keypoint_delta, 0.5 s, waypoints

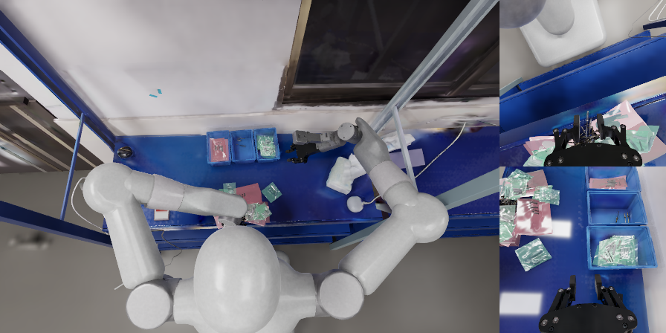R 159 1051 457, -71 71 0, -10 -10 99, 28. L -59 1127 188, -1 100 -5, -96 1 28, 26. Camera 1163, 0 93 36, 100 0 0

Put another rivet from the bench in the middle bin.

R499500500500499505501500496 L496525490518500509487500512
